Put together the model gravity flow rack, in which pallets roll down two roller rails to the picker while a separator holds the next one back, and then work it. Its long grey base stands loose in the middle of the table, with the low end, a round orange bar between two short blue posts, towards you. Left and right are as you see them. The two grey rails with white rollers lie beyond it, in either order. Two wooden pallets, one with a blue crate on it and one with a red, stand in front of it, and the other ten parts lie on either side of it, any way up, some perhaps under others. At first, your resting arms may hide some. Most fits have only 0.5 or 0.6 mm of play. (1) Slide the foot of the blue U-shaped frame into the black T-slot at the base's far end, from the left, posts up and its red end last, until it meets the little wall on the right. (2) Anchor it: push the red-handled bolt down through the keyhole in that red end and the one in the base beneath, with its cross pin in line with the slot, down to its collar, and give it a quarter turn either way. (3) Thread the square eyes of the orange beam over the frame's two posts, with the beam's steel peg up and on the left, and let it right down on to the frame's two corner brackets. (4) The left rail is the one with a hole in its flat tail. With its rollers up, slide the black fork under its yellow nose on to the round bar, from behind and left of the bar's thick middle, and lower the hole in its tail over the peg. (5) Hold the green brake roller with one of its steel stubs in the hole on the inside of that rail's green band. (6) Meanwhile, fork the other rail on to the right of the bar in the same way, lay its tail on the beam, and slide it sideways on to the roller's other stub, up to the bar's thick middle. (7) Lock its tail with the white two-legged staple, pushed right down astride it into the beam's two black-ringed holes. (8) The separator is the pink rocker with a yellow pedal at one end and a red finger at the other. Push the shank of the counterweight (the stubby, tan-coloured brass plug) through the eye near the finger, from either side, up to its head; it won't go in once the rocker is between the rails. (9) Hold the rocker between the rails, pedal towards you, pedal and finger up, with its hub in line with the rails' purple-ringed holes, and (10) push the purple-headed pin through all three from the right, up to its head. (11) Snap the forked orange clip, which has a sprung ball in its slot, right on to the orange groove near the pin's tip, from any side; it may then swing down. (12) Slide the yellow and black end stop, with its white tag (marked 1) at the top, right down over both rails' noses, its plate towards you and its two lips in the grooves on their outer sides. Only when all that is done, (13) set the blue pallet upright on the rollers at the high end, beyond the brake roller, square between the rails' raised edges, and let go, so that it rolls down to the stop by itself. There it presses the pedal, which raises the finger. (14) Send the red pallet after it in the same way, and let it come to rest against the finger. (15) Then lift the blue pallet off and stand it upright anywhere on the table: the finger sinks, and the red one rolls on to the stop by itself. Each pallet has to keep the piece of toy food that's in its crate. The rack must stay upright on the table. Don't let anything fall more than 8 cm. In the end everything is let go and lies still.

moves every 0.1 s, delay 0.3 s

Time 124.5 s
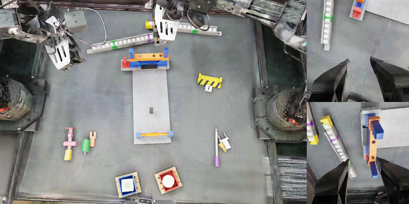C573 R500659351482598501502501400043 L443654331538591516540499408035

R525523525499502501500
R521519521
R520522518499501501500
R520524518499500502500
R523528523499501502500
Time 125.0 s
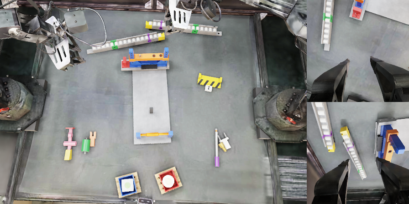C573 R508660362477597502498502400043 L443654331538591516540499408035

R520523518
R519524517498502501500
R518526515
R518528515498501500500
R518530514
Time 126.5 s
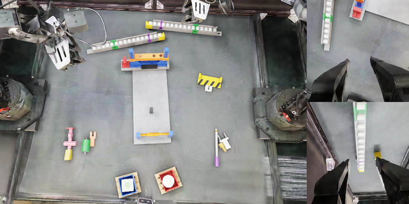C573 R525674383468595505492503400043 L443654331538591516540499408035

R505518495497499498500
R504517495497500497500
R504516494497499497500
R504516495497499497500
R503515495497499498500
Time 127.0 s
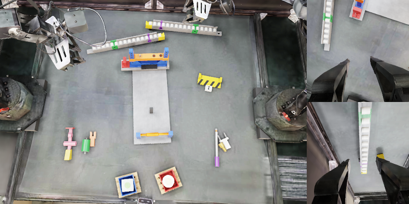C573 R526676385467594506492503400043 L443654331538591516540499408035

R503512495498499498500
R502507497
R501503498
hold
hold
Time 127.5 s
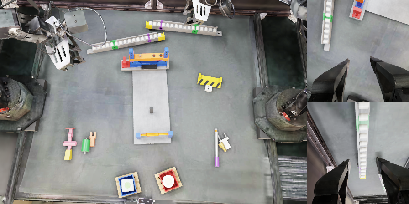C573 R527679384469595503492501400043 L443654331538591516540499408035

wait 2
R497510500
R495517500
R494517499501500500500
R493514497
R493512497
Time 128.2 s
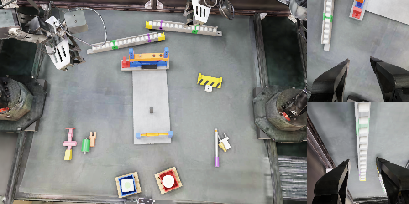C573 R527681384469595503492501400043 L443654331538591516540499408035

R493511497
R495506498
R495505497
R495506497
R495508498
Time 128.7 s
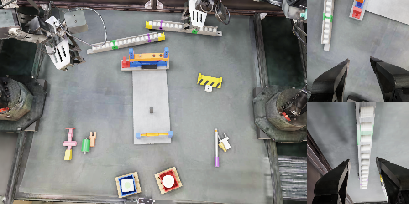C573 R526687384470595504492502400043 L443654331538591516540499408035

R494507498
R495504498
R496501498
R496499498
R496499498
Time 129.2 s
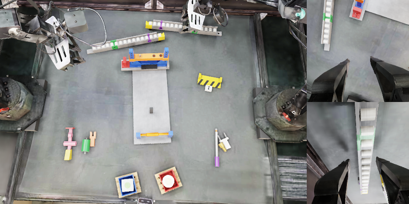C573 R525691384470595504492502400043 L443654331538591516540499408035

R496499498
R496499498
R498499498
R499499499
hold
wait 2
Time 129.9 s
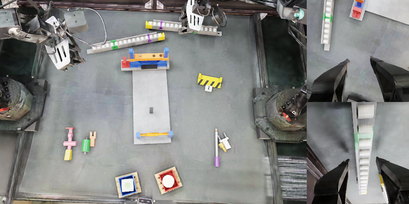C573 R524691384470595504492502400043 L443654331538591516540499408035

hold
R500499501501500500460
R500499501501500500460
R500499501501500500472
R500499500500500500481
R500499500500500500481
R500500500500500500481
hold
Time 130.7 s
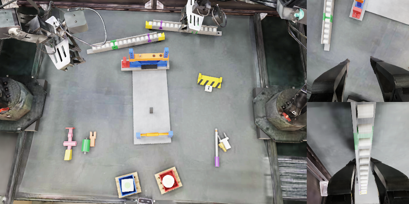C573 R524691384470595504492502400021 L443654331538591516540499408035

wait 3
R500490500
R500481500
R500474500
R497467503
R496474504502501502490
R496483505502501502490
R496489505
R496490505
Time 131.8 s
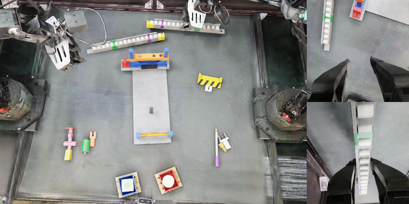C573 R525686382471596502493500400021 L443654331538591516540499408035

R496490505502501502490
R496490504
R497492503
R498494502
R499497502
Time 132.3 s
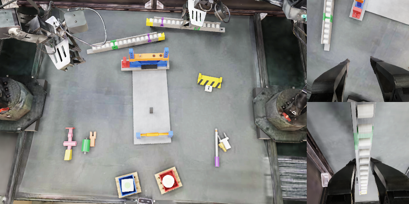C573 R525684383471596503493501400021 L443654331538591516540499408035

hold
hold
hold
hold
hold
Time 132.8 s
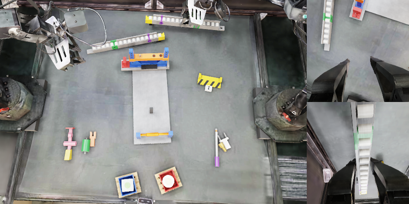C573 R524682383470595504492502400021 L443654331538591516540499408035

R497488492500495500490
R493476485501490499490
R488462474502484498490
R485456467502479498490
R484455463502477497490
R484457463502477497490
R485462463502477497490
R485466464502477497490
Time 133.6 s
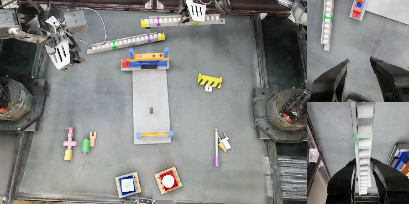C573 R520669375471596500512503401021 L443654331538591516540499408035

R485476464502478497490
R485485465503477496490
R484495465503477496490
R484501464502477497490
R484508464502477496490
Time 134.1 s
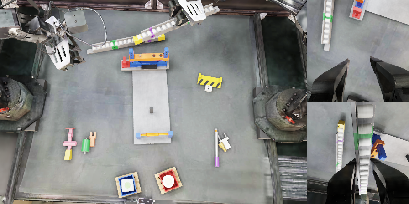C573 R513654360475597494542505409021 L443654331538591516540499408035

R484511466502478496490
R483515465502478495490
R483517466502477495490
R484517465501477495490
R484517465501477495490
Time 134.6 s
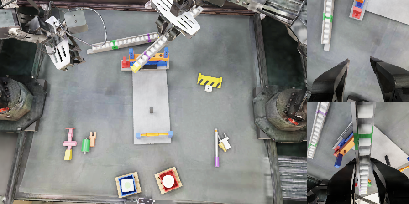C573 R505652343482598491573507432021 L443654331538591516540499408035

R484518465502478495490
R483518465502478495490
R483520465502477495490
R484522466502477495490
R490519478502485496490
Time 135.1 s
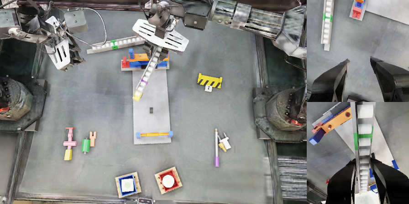C573 R498655327490599489592505461021 L443654331538591516540499408035

R491520482501488496490
R492521485501489497490
R492523485501488497490
R493519485501490497490
R495518489501492497490
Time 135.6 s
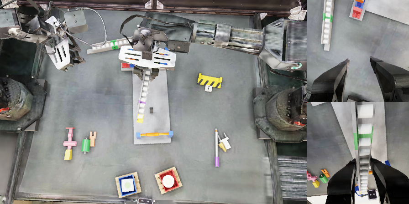C573 R492660315496599489599502486021 L443654331538591516540499408035

R496518492501494497490
R497517495501495498490
R497516495501496498490
R498516495501496498490
R498517495500496498490
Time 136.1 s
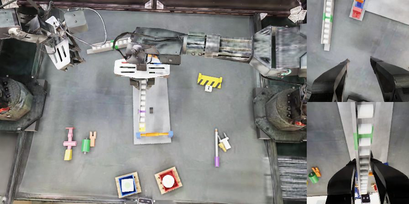C573 R489665310499600490600500497021 L443654331538591516540499408035

R498516495500496498490
R499514496500497497490
R500512498500497497490
R500510499
R501509500
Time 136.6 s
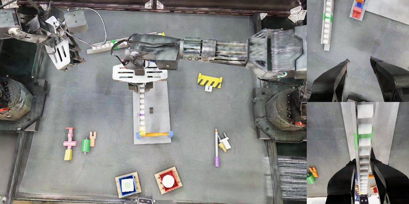C573 R488668308500600491600500502021 L443654331538591516540499408035

R501509500
R501509499
R500506500
R501503500
hold
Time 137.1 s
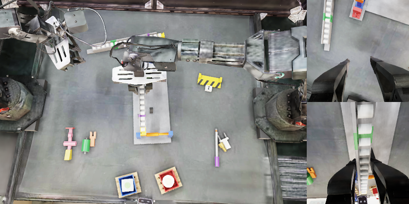C573 R488670308501600491600499504021 L443654331538591516540499408035

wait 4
R500503500
R499506500500499501490
R500508500
R501509500
R503511500499499499490
R503511500
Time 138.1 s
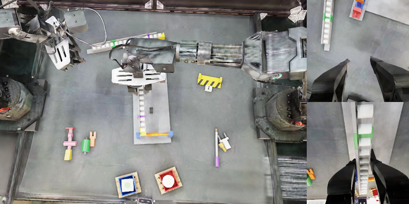C573 R487671308501600491600499505021 L443654331538591516540499408035

R504509500
R504505501
R504504501
R503503501
R503503501
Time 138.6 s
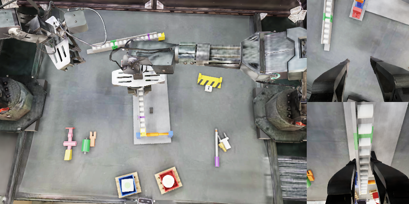C573 R487673308501600491600500507021 L443654331538591516540499408035

R503503501
R502502501
hold
hold
hold
R501502502501501501490
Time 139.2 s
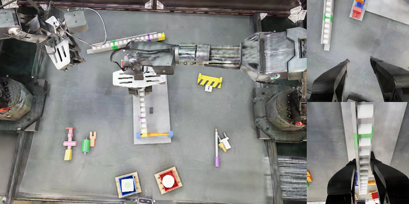C573 R488674308502600490600499507021 L443654331538591516540499408035

R501504501
R499503502501502501490
R499502502502503501490
R500503502502503501490
R500503501
hold
R501501502
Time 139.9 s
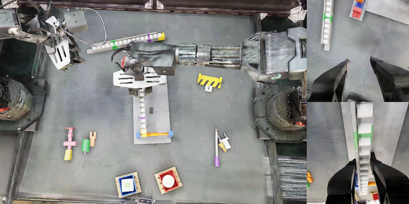C573 R488675308501600491600500505021 L443654331538591516540499408035

R502503498
R501502494
R501502495
R501503492
R501504489
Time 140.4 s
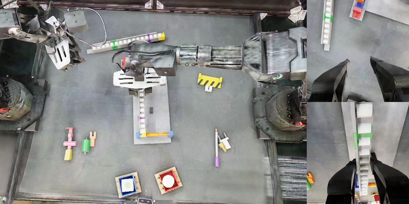C573 R487675308499600492600501504021 L443654331538591516540499408035

R502504488
R502505485
R501505483
R501505484
R501506484
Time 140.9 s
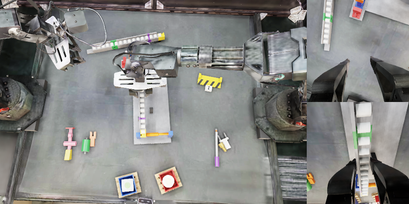C573 R488676307499600493600502503020 L443654331538591516540499408035

R501505484498498498490
R501505484498498498490
R501505484498498498490
R501506484498498498490
R501506484498498498490
R501506484498498498490
R501506484498498498490
R501506484498498498490
R501505486
R501504494
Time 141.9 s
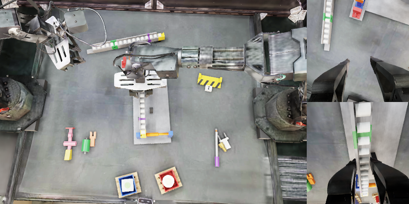C573 R488676307499600494600502502020 L443654331538591516540499408035

R501502496
R500502496
R500502497
R500501497
R500501497
R500501496
R500501497
R501502496
R500501497
R501501496
R501501496
R500500496
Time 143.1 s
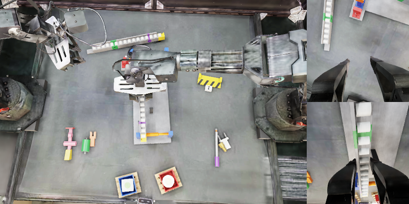C573 R488677304500600493600500503020 L443654331538591516540499408035

R500500496
R501500496
R501500496
R500499496
R500499497
R500500498500500499490
R500500500501500498490
R499500500
R499501501500500498490
hold
R499502502499500499490
R499503502498500499490
R499503501
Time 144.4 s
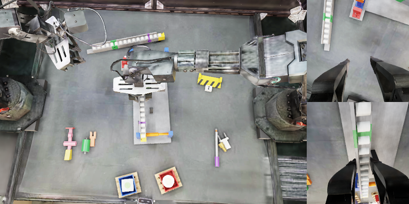C573 R488677304502600492600498503020 L443654331538591516540499408035

R499503502
R499503502
R499503502
R499503502
R499503501
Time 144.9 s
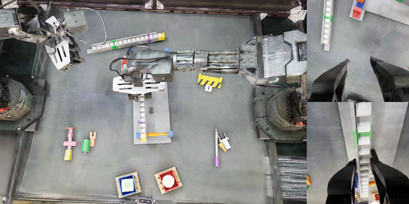C573 R488677304503600491600497503020 L443654331538591516540499408035

R499503501
R499503501
R499503501
R499503501
R499503501
R499503501
R499503501
R499503502
R499503502
R499503502
R499503502
R499503502
R500502501500500500514
R500500501500500500512
R500500501500500500509
R499496505
R499497508
R499497508
R499497508
R499496507
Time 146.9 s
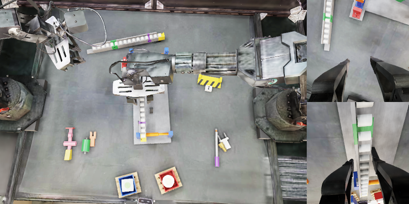C573 R488678302504599490600496504031 L443654331538591516540499408035

R499490505
R500484503
R499476500
R496470498
R495465497500500503500
R496465497500500503500
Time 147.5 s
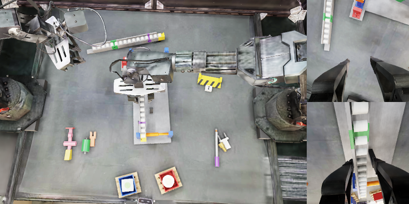C573 R489678303506599490600494503031 L443654331538591516540499408035

R496473498500501503500
R496481498500501503500
R495486498500501504500
R495487498500500504500
R496488498500500504500
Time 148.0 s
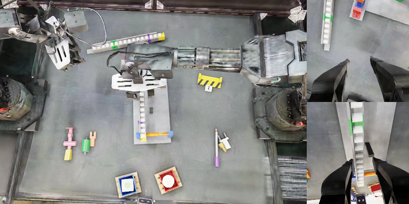C573 R489670303507599490600493503031 L443654331538591516540499408035

R496488498500500503500
R497491498
R498495498
R499497498
R499498498
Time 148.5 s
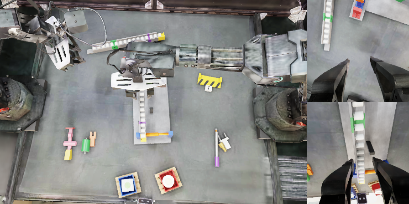C573 R488668303505599490600496503031 L443654331538591516540499408035

R500499498
hold
hold
hold
hold
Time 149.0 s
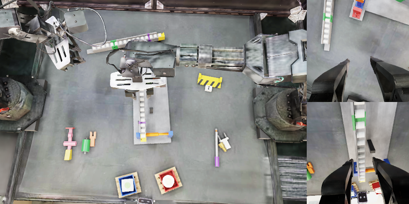C573 R488667303504599490600497503031 L443654331538591516540499408035

R500495508500505500512
R499490516500511501512
R499487528499517502507
R499487539499520502500
R499489544499522502500
R499490544499523502500
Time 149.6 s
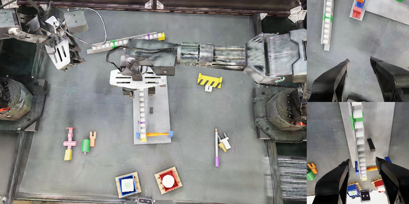C573 R488665303503599490600497499041 L443654331538591516540499408035

R499491541498523502500
R499491540498522502500
R499492541498522502500
R499494542498522502500
R500499541498522502500
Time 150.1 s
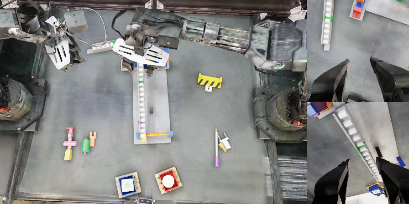C573 R487660321496599489593500463042 L443654331538591516540499408035

R500503541498522501500
R499508541498522501500
R499514542498522501500
R499523542498522500500
R499530541498522500500
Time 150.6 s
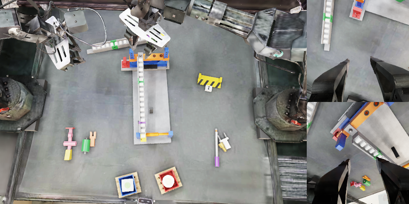C573 R487655337487599490575503434042 L443654331538591516540499408035

R500526529498514499500
R500529527498513500500
R500534529498516500500
R501534526498514499500
R505537526497513498500
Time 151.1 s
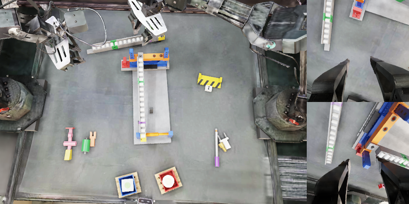C573 R486660352482598493553504415042 L443654331538591516540499408035

R505535523497512498500
R505535520497511498500
R505531518497510497500
R505526512497507497500
R506524511498505497500
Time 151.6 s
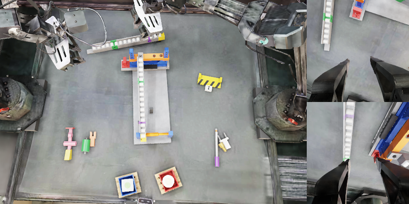C573 R485667361477597497535505407042 L443654331538591516540499408035

R504521511498505498500
R504522510498505498500
R505521511498505498500
R505520511498505498500
R505519511498505498500
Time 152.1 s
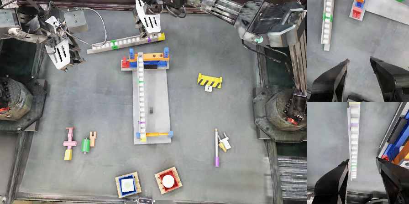C573 R485673365478597497527503404042 L443654331538591516540499408035

R505519510498504499500
R504516509499503499500
R504514506499502498500
R506515504498502497500
R506514504498501497500
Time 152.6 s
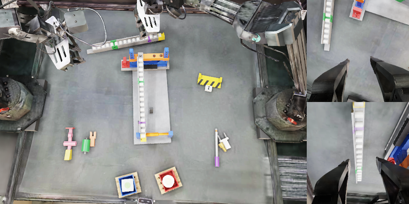C573 R485675368476597498523503403042 L443654331538591516540499408035

R505513504
R505513504
R503509504
R502505503
R501503501
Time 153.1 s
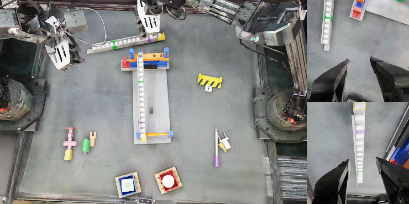C573 R485677368477597497522502402042 L443654331538591516540499408035

hold
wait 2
R499509500
R498516500500500501500
R498518500
R499519498
